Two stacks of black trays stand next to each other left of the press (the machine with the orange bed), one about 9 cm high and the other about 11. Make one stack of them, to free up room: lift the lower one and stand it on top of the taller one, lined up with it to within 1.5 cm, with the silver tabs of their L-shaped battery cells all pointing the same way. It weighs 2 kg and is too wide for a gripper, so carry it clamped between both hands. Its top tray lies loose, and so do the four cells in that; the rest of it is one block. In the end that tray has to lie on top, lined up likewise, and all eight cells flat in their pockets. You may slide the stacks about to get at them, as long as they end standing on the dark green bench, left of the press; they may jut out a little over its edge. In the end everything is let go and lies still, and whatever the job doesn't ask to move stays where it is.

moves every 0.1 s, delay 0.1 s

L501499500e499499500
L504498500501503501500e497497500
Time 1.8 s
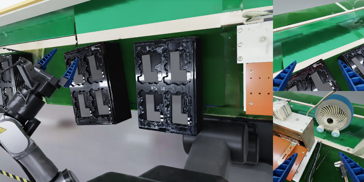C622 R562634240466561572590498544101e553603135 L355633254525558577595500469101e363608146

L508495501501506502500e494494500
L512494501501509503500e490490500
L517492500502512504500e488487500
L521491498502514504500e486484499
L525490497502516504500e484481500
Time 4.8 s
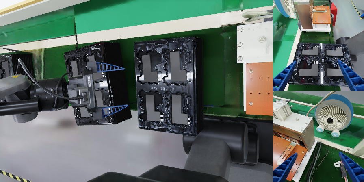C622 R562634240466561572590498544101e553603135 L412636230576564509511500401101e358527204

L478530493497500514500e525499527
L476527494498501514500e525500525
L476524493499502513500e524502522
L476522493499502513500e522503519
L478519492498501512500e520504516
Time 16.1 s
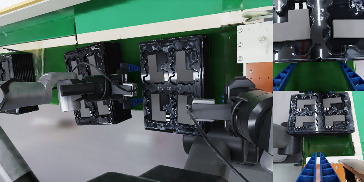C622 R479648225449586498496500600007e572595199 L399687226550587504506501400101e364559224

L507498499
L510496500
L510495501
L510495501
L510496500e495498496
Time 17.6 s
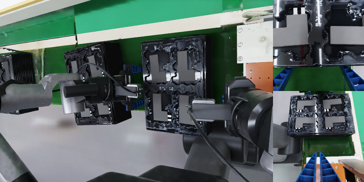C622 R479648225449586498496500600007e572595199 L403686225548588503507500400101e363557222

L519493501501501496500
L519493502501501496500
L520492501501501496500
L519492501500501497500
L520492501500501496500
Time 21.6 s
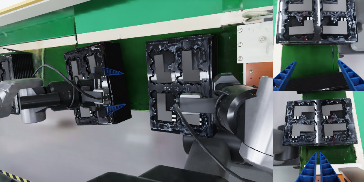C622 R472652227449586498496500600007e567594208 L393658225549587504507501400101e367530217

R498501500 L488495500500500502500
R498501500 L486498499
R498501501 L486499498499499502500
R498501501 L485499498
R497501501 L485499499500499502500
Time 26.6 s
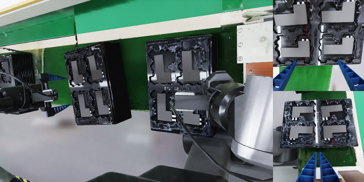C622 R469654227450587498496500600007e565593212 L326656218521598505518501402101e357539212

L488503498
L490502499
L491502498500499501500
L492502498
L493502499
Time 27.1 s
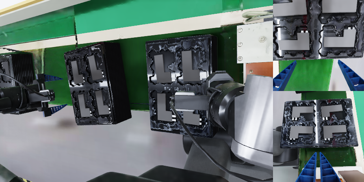C622 R469654227450587498496500600007e565593212 L319657217519598505518501402101e355543211

L494502499
L494502499
L494502499
L495503499
L496503499
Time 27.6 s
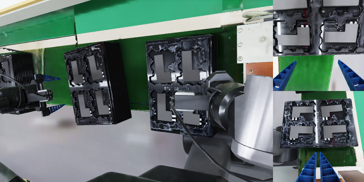C622 R469654227450587498496500600007e565593212 L316657217519598505518501402101e354545210

L496502499
L497501499
L497501499
L497502499
L497502499
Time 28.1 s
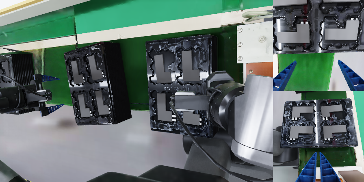C622 R469654227450587498496500600007e565593212 L314658217519598505518501402101e353547209

L497502499
L497501500
L497501500
L497502500
L497502499
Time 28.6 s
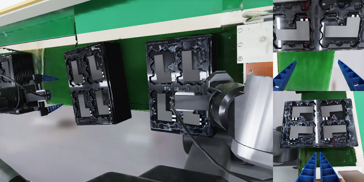C622 R469654227450587498496500600007e565593212 L312658217519598505518501402101e352549209

L497502499
L498501500
hold
hold
hold
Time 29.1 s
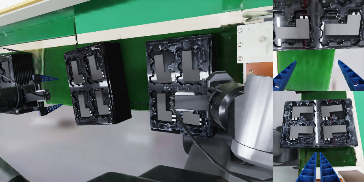C622 R469654227450587498496500600007e565592213 L311659217519598505518501402101e351550208

hold
Re502488508
Re503475516
Re502469519
Re500468519
Re498468519
Re495468518
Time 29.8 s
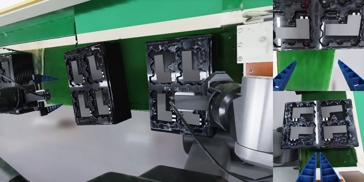C622 R468654227450586497497501600007e565579221 L311659217520598505519501402101e351550208

R501500502e493468518
R501500502e491468517
R502500503e489468516
R502500503e487468515
R502500503e486470514
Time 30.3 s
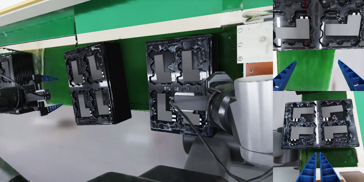C622 R468654227450586497497501600007e562565228 L311659217520598505519501402101e351550208

hold
hold
hold
hold
hold
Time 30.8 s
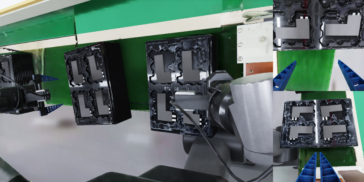C622 R469654227450587498496500600007e558558231 L311659217520598505519501402101e351550208

hold
L501506500
L501512500
L501515500
L501515501
L501515501
L501515500
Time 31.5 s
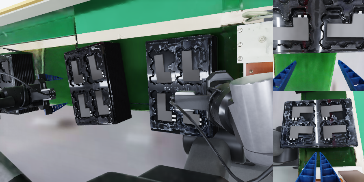C622 R469654227450587498496500600007e558558231 L312666217520598505519501402101e351555208

L501510500500501499500
L501510500
L501513500
L502515500
L501515500
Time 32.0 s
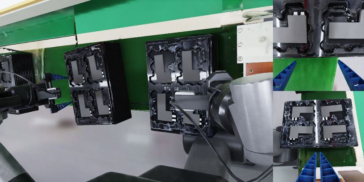C622 R469654227450587498496500600007e558558231 L313671217521598505519501402101e350561208

L501515500
L501515499
L501509499
L501509500
L502513501
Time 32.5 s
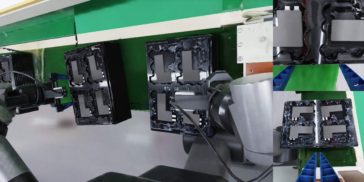C622 R469654227450587498496500600007e558558231 L313677217521598505519501402101e350566208

L503515500
L502510500
L503507500
L504506501
L508504502
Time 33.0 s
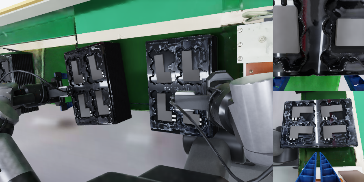C622 R469654227450587498496500600007e558558231 L315682218521598505519501402101e351570208

L509502503500500499500
L511500505500501498500
L516500506500501497500
L517501506501501497500
L518501506501502497500
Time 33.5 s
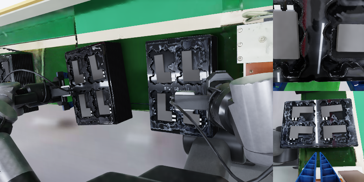C622 R469654227450587498496500600007e558558231 L318683218521598505519501402101e352568210

L518501505500503498500
L520500505500503498500
L521500504500503498500
L516500503500502498500
L515500503500502498500
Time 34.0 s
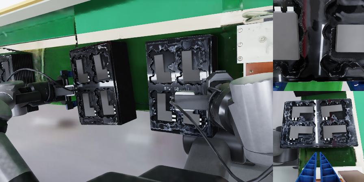C622 R469654227450587498496500600007e558558231 L323683220522597505516501401101e353565212

L516500503500503499500
L516500503500503498500
L518499503500503497500
L516500503500503498500
L516500503
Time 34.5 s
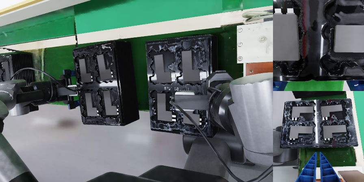C622 R469654227450587498496500600007e558558231 L327682220522597504514501401101e354562214

L513500502
L514500502500502498500
L514500502500502498500
L513500502500502498500
L513500502500502498500
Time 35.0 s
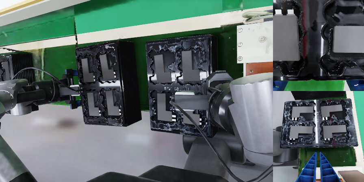C622 R469654227450587498496500600007e558558231 L331682221522597504512502401101e355560215

L513500502
L512500502500502498500
L513500502500502498500
L512500501
L512500501500502498500
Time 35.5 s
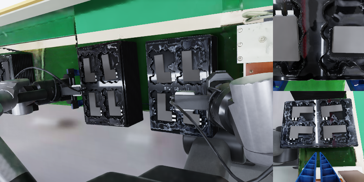C622 R469654227450587498496500600007e558558231 L333682221522598504511502401101e356558215

L513500502500502498500
L513500502499502498500
L514500502499502497500
L516500502500503497500
L515500502500502497500
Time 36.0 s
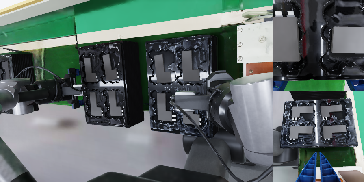C622 R469654227450587498496500600007e558558231 L335682222522598503509501400101e357558216

L512500502
L510500502
L509500502
L509500502
L509500502
L509500502
L509500502
L509500502
L503499501500501499500
L497497500500499500500
L492496499500498501500
L491496499
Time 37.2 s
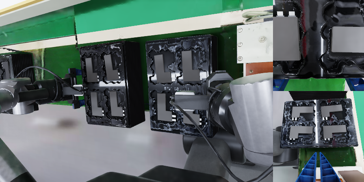C622 R469654227450587498496500600007e558558231 L334681222522597503511501401101e357555216

L491484499
L492471499
L494457500500500499500
L496449500500500497500
L502465501
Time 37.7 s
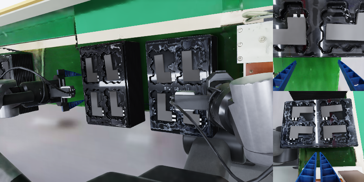C622 R469654227450587498496500600007e558558231 L332668221524597503511500401101e357548215

L508485501
L512493501500501499500
L512493501
L512493500500501498500
L512493501
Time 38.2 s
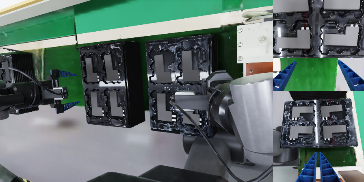C622 R469654227450587498496500600007e558558231 L337660222526596504511501401101e360539214

L512493500
L507495501
L507498501500500499500
L511500500
L514500501500500498500
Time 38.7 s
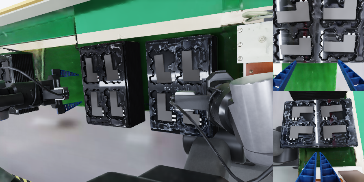C622 R469654227450587498496500600007e558558231 L343658222528596504512500401101e362536215

L514499502
L515499501
L515499502500501499500
L514499502500501498500
L511500502
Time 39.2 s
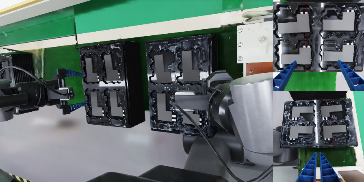C622 R469654227450587498496500600007e558558231 L350658223531595504511500401101e363534215

L512500501
L513499501501500499500
L515499502
L514500501500501498500
L515499501
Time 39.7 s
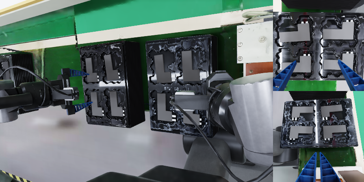C622 R469654227450587498496500600007e558558231 L356658223533594505512501401101e364532215

L515500500
L515500502500500499500
L512499502
L511499501501501499500
L513499500501501498500
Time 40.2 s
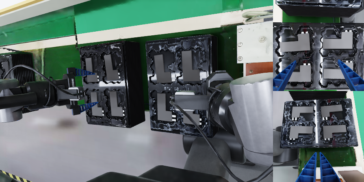C622 R469654227450587498496500600007e558558231 L363658224535593504511500401101e366531216

L515500500
L514500501500501499500
L515499501
L515499501500501499500
L515499501
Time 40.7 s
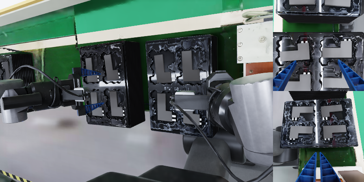C622 R469654227450587498496500600007e558558231 L371657224538592504510500401101e367530216

L511500501500501499500
L511500501
L513500500500501498500
L515499500
L515499500
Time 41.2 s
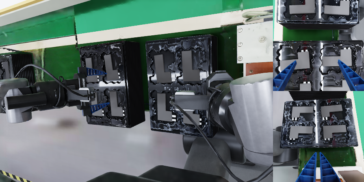C622 R469654227450587498496500600007e558558231 L377657224540591504510500400101e368529217

L515499501501501499500
L515499501501501498500
L514500500
L511500500
L512499501500501498500
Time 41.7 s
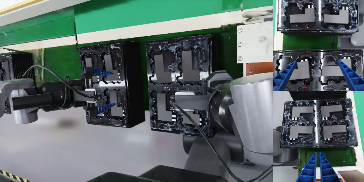C622 R469654227450587498496500600007e558558231 L385657224543590504509500400101e369528217

L513499501
L515500500
L514500499500501499500
L514499500
L512500500500501499500
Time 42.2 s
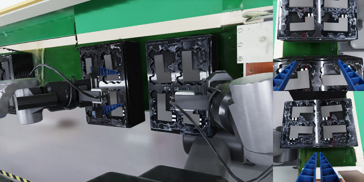C622 R469654227450587498496500600007e558558231 L391657225545589504508500400101e369528217

L511500500
L509500500500501499500
L508500499
L505500499
L505500499
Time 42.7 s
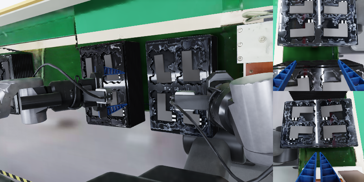C622 R469654227450587498496500600007e558558231 L397657225547588504508500400101e369528217

L506500500500500499500
L507500500
L505500499
L505500499
L505500500
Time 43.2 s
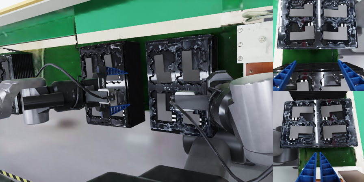C622 R469654227450587498496500600007e558558231 L399657225548588504508500400101e369528217

L505500500
L505500500500501499500
L505500500
L504500499
L504500499
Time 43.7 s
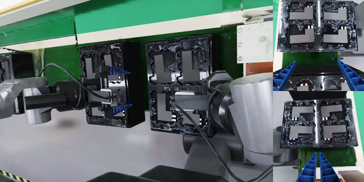C622 R469654227450587498496500600007e558558231 L402657225549587504508500400101e369529218

L505500500
L505500500
L504500499500501499500
hold
hold
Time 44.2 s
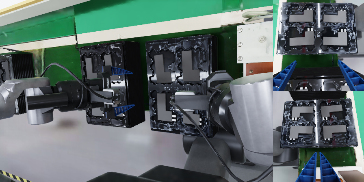C622 R469654227450587498496500600007e558559231 L404657225549587504508500400101e369529218

hold
hold
R500506500 L500506500501501501500
R500512501501500500500 L500512500
R501516500 L500514500500499501500
R501516500501500499500e503521496 L500514500499499502500
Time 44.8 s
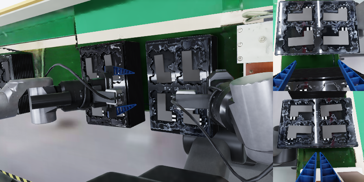C622 R469657228450587499496499600007e558562231 L404660225549587504506501400101e368532218

R501515500e504523495 L501514500
R499515500501501500500 L500514500500500502500
R500515501 L500514499
R500512499 L500511499
R500512499 L500511500500500501500
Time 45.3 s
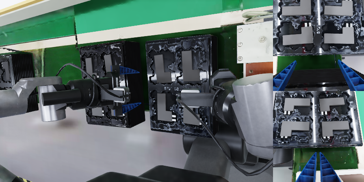C622 R469664229451587501496496600007e558570230 L405667225547588504506501400101e365538219

R500514499500500499500 L500512500
R500515499 L501512500499500501500
R500515498e499516496 L501513499499499502500
R500516498e500516495 L501513500
R500516499 L501513499500500501500
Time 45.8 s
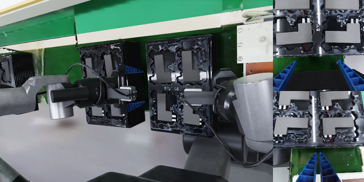C622 R469671229452588502496496600007e557575229 L405673226545589503506501400101e363544220

R499514499500500499500 L501513500
R500509499 L501508499
R500509498 L500507500500499502500
R500511499 L500509500
R499511498 L502509499
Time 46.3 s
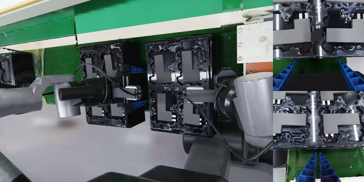C622 R468676229453588502496496600007e556580229 L405678226543590504506501400101e361549219

R499510499 L501508499e500508502
R499510499 L501507500499500501500e501507502
R499509498 L501507500
R499507498 L501506500
R499507499 L500505499
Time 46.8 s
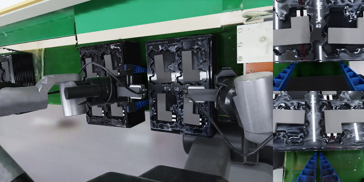C622 R467681229453588502496496600007e554584228 L406682226542591503506500400101e360554219

R499506499e499509496 L500505499
R500506499e500509496 L500505500
R499504499 L501503500
R498501499 L501501500
R496499499 L502500500
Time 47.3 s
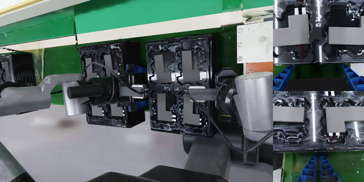C622 R467683229453588502496496600007e554586228 L407683226542591503506500400101e360556219

R496499500 L502500499500500499500
R496499500 L503499499
R497498500 L501499499500500499500
R497498501 L502499499
R497498500 L502499499
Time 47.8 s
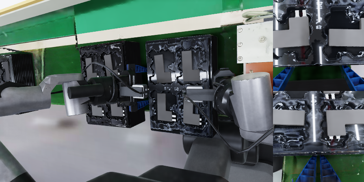C622 R465683229453588501496496600007e553586228 L408683226543590503506501400101e360556219

R496496500 L505497500500500497500
R493494500501499502500 L507495501501500495500
R493494500 L506496501501501496500
R494495500 L506497501e505498504
R494495500 L506497501
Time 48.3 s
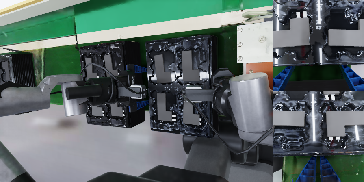C622 R465683229453588502495496600007e553586228 L408683226546589504507501400101e360556220

R494495500 L506497501
R494495500 L506497501
R494495500 L506497501
R494496500 L506497501
R494496500 L506497501
R489492500500499503500 L511495501500501497500
R484490500500499504500 L516493502501501495500
R481490501501498505500 L517493503501501495500
